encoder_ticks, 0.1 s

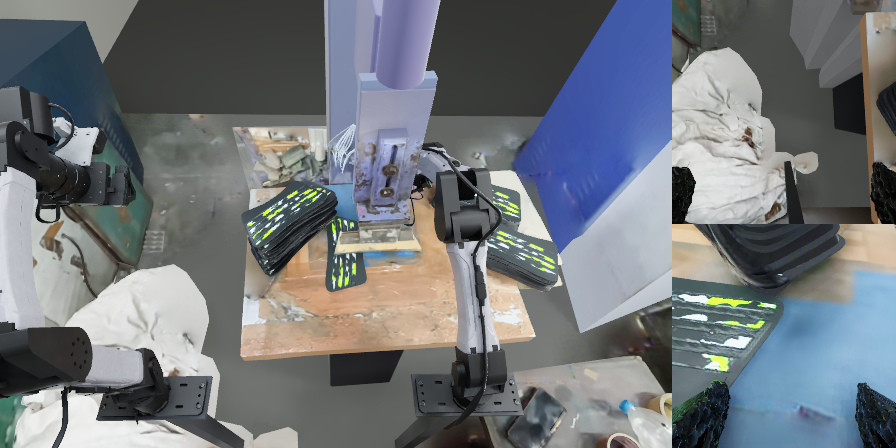R joints 6 148 118 -62 -57 -97, 460 -115 15, -11 84 -54, 98 17 5, 69. L joints 13 77 99 -85 6 10, 274 359 300, 46 0 -89, 3 -100 1, 94. Camera -176 -43 853, 57 -1 -82, -1 -100 0
2116,3735,3386,1339,1394,941,69,2195,2929,3176,1084,2118,2159,94

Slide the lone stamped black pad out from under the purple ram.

2125,3723,3378,1317,1405,908,94,2195,2929,3176,1084,2118,2159,94
